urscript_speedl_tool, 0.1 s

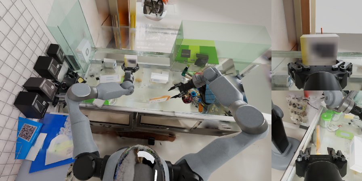R 264 917 425, -69 71 -9, -19 -6 98, 55. L -25 960 741, 8 26 96, 100 -3 -8, 101. Camera 1038, 1 90 44, 100 -1 0

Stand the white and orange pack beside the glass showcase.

speedl(in_tool([0.002, -0.006, 0.079, 0.00, 0.00, 0.00]), a=5) # right
rq_move(116) # right
speedl(in_tool([0.000, 0.001, -0.025, 0.00, 0.00, 0.00]), a=5) # left
rq_move(0) # left
